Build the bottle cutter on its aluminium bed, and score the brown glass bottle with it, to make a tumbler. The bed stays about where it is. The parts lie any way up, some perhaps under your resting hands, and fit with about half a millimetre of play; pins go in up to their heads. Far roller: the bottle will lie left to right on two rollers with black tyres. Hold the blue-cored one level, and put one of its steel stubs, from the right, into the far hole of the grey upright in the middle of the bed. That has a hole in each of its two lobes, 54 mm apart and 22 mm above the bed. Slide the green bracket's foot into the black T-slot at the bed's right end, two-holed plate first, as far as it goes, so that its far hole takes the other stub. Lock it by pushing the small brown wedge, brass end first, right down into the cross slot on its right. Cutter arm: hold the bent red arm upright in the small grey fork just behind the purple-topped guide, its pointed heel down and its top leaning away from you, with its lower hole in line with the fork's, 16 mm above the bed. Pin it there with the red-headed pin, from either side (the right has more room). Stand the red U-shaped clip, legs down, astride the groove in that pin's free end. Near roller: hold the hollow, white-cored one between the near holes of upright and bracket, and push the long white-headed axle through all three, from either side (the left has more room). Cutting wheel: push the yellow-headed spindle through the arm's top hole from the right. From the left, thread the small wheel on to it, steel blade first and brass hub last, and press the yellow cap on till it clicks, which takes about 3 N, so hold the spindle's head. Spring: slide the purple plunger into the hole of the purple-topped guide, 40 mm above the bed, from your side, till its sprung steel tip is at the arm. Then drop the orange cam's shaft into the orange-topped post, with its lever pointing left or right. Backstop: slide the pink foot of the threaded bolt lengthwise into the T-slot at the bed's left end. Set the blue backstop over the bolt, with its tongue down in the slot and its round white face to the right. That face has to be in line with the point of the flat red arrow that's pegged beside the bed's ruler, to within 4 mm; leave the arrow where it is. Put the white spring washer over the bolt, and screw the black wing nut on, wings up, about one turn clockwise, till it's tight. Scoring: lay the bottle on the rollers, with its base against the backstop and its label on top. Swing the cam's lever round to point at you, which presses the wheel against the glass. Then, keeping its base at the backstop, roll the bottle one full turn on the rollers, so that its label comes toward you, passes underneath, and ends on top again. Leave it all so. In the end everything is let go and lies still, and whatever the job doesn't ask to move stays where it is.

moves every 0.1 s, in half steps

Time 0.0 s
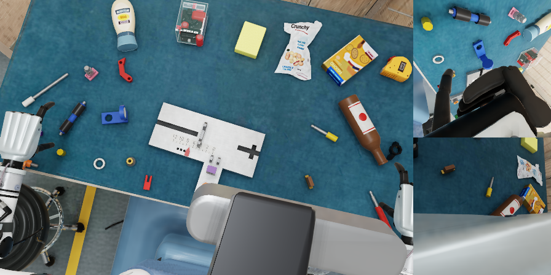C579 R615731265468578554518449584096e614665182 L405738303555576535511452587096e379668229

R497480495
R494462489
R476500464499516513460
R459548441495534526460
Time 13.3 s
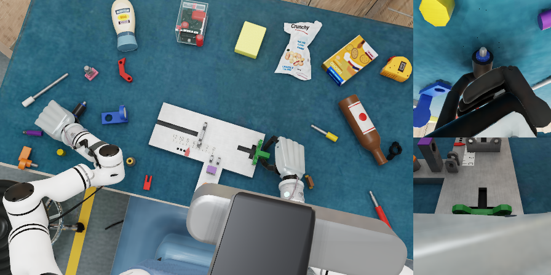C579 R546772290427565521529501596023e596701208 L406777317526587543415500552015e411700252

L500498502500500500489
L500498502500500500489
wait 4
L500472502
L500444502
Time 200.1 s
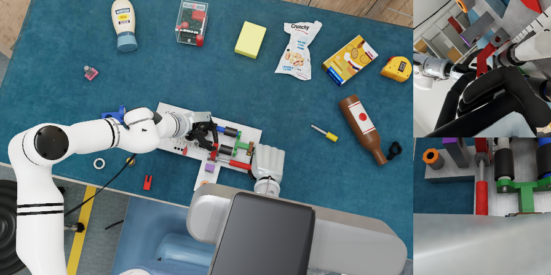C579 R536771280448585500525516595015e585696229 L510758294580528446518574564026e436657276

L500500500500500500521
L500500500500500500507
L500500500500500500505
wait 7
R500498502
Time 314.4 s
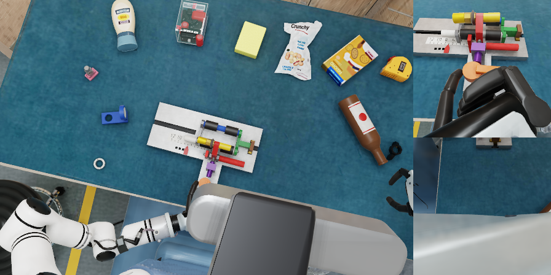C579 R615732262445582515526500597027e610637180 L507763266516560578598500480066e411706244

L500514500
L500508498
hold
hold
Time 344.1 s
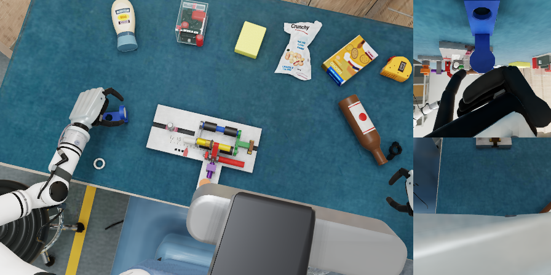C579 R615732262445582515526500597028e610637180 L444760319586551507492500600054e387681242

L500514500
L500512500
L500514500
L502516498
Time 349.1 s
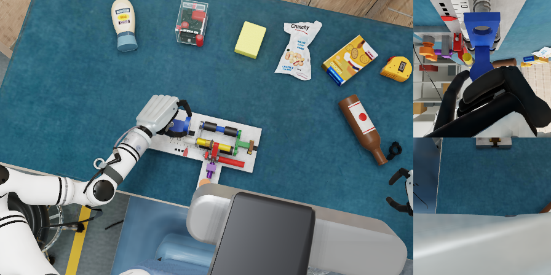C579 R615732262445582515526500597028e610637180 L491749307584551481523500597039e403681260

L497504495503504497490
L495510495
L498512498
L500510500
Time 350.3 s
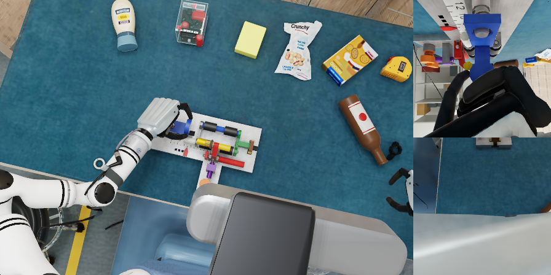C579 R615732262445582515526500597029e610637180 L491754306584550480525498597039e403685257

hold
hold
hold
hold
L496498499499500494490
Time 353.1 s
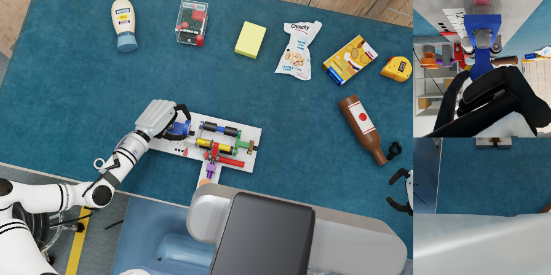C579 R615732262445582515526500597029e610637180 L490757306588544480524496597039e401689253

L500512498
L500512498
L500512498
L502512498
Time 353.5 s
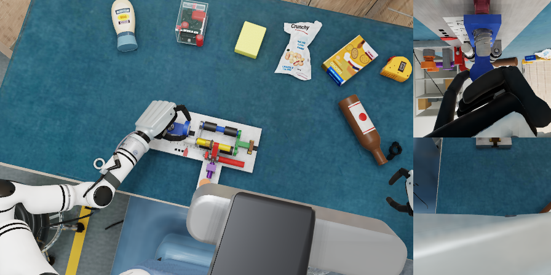C579 R615732262445582515526500597029e610637180 L490759306588544480524496597039e402691253

L502512498
L502512500
L502514500
L502512498
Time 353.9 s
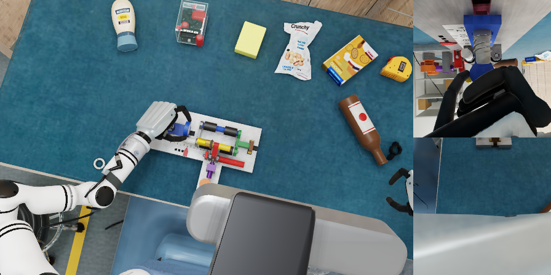C579 R615732262445582515526500597029e610637180 L490761306588544480524496597039e403692252

L500508498
L500500500
hold
hold
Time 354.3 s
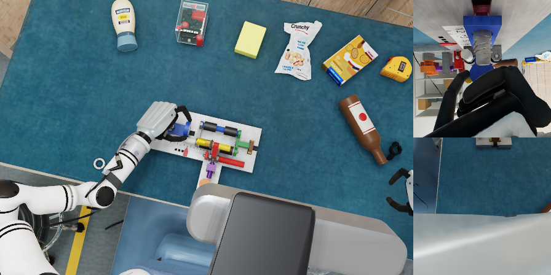C579 R615732262445582515526500597029e610637180 L490761306588544480524496597039e403692252

hold
hold
L502500500500500500519
L502500500500500500519
L500500500500500500516
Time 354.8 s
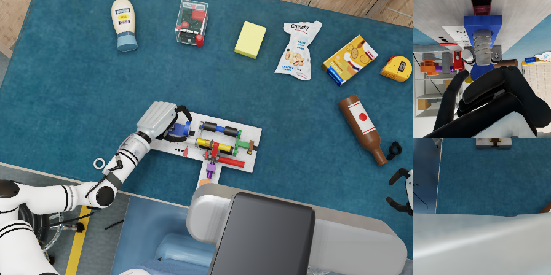C579 R615732262445582515526500597029e610637180 L490761306587544480524496597045e403692252

L500500500500500500506
L502500500502500500505
L502500500502500500505
hold
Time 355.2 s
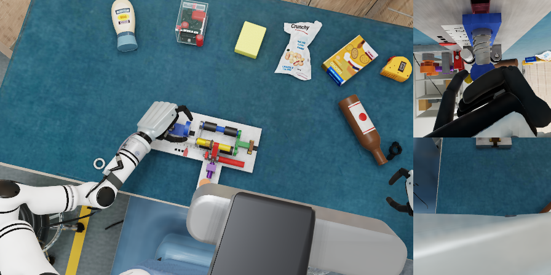C579 R615732262445582515526500597029e610637180 L491761306587544480524495597047e403692252

hold
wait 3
L495472497
L491446496
L463454492500502502487
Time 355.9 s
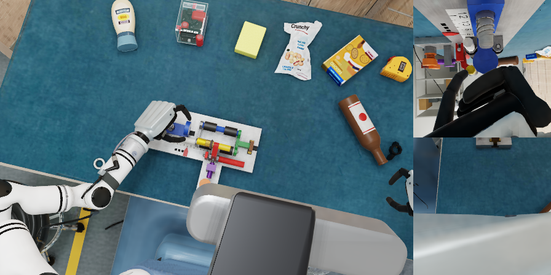C579 R615732262445582515526500597029e610637180 L489755305587545480524495597047e400688252

L441480484501502504487
L427498477502502508494
L453498481501504506500
L453502483502504508500
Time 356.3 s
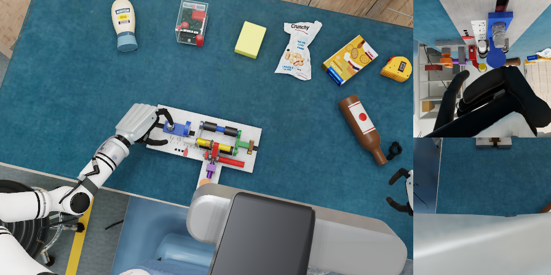C579 R615732262445582515526500597029e610637180 L478754302585548479526495596040e392682248

L444504477503506512500
L429508474503506514500
L451504482502504510500
L451506482503506512500
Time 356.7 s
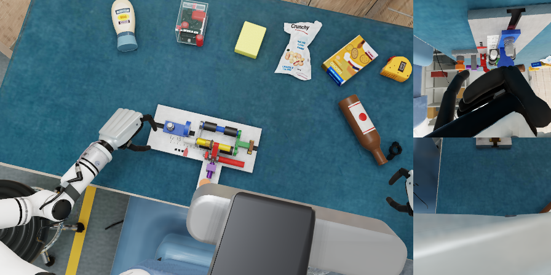C579 R615732262445582515526500597029e610637180 L466755298581554477529496595040e387676244

L442504478503508514500
L427508475503506516500
L449506482503504512500
L450506484503504512500
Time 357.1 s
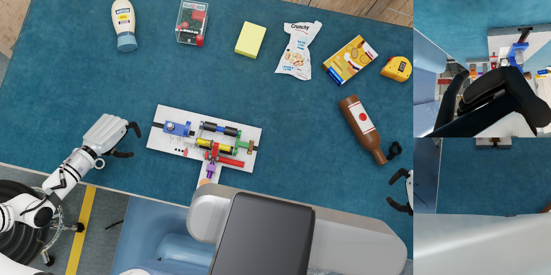C579 R615732262445582515526500597029e610637180 L455756294575561475533497594040e383670240

L440504480505506513500
L426508477506508517500
L450504484503506512500
L450506484502504510500
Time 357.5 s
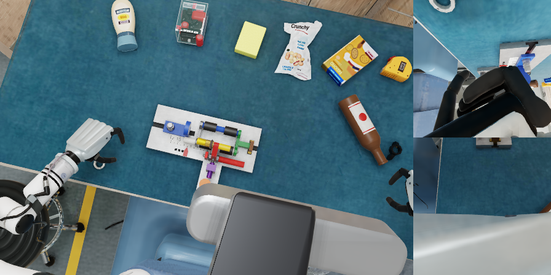C579 R615732262445582515526500597029e610637180 L444757290569568474538498593040e381665237

L440508480504506511500
L425514475503506516500
L452508484502504510500
L463522490502504508500
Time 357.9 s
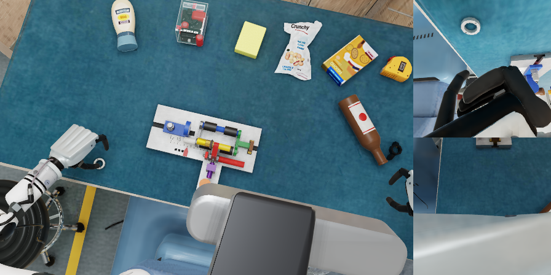C579 R615732262445582515526500597029e610637180 L432759286563573473541499591040e380662235

L469532490504504507500
L471536488502502508500
L479528490
L485520495500502502500
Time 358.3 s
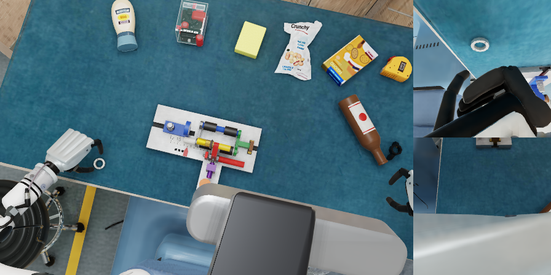C579 R615732262445582515526500597029e610637180 L427765284559576473542500591040e380666234

L491518498
L498518500
L502516500
L502514500
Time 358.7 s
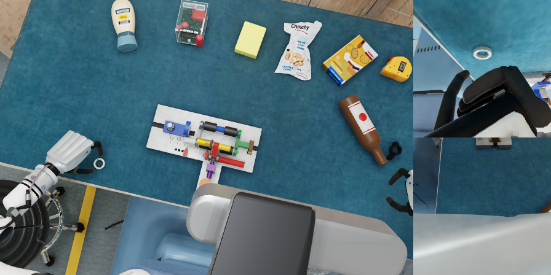C579 R615732262445582515526500597029e610637180 L426769284559576473542500591040e381670234

L502514502
L500514502
L500514502
L500508502
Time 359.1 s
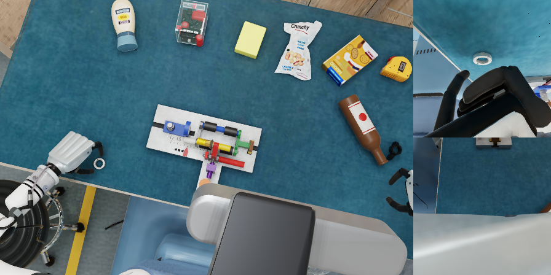C579 R615732262445582515526500597029e610637180 L426772284559576473542500591040e381672235

L502502500
hold
hold
L502504502
L502510502
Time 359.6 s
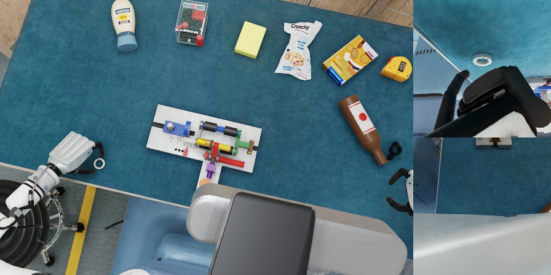C579 R615732262445582515526500597029e610637180 L426772284559576473542500591040e381673235

L502514502
L502514500
L502512500
L502514502
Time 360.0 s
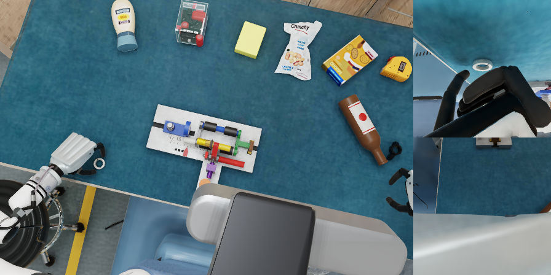C579 R615732262445582515526500597029e610637180 L426775284559576473542500591040e382676235

L500514502
L500510502
L500510502
L502512502
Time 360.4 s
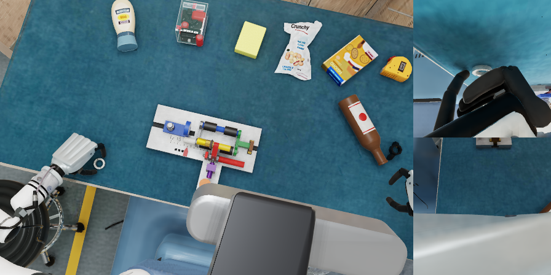C579 R615732262445582515526500597029e610637180 L426777284559576473542500591040e383678235

L502510500
L500500500
hold
L500498500
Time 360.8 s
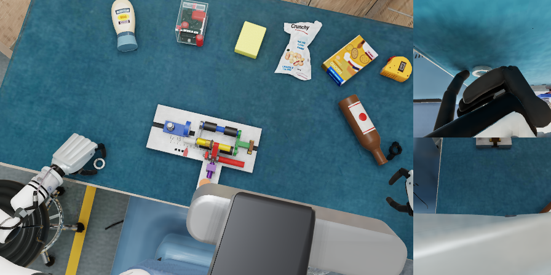C579 R615732262445582515526500597029e610637180 L426778284559576473542500591040e383678235

hold
hold
hold
L498500502502500500462
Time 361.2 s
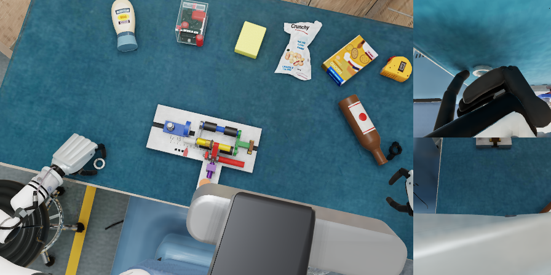C579 R615732262445582515526500597029e610637180 L426777284559576473542500591035e383678235

L498500502502500500462
L500500500500500500474
L502500498500500500474
L500500500500500500474
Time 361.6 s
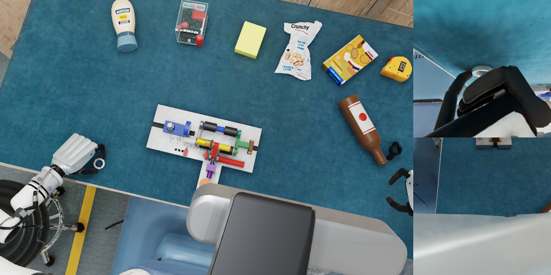C579 R615732262445582515526500597029e610637180 L426777284559576473543499590030e383678235

hold
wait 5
L502474500
L502448500
L510418506500496500490
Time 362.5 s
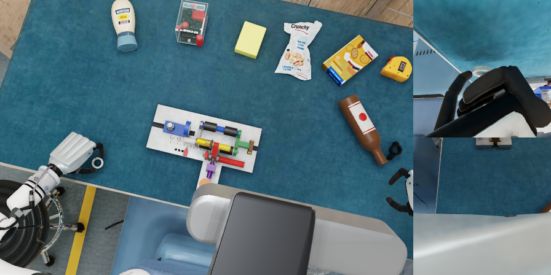C579 R615732262445582515526500597029e610637180 L427770284559576473542499591030e381672235

L519404510500494500490
L539424520500494498490
L553456527500494498490
L561470528500494498490
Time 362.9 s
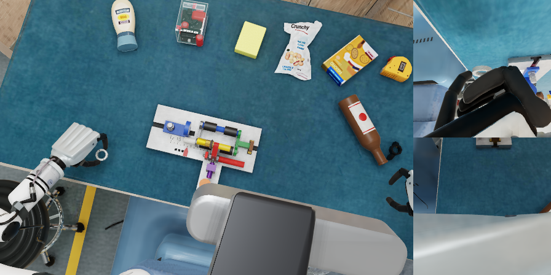C579 R615732262445582515526500597029e610637180 L435758288559577476539499592030e380661236

L564480529500492498490
L568488530497490497490
L572494530497492497490
L572496531499492496490
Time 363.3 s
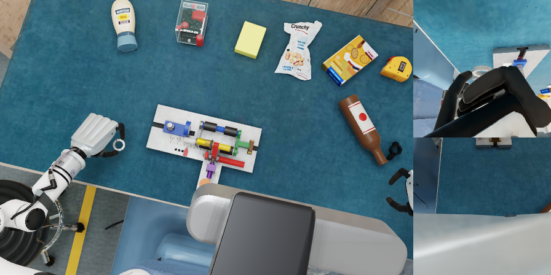C579 R615732262445582515526500597029e610637180 L447756295560577479534499594030e383664241

L572496531499490496490
L570496532499490496490
L572498531499492496490
L570498532499494496490
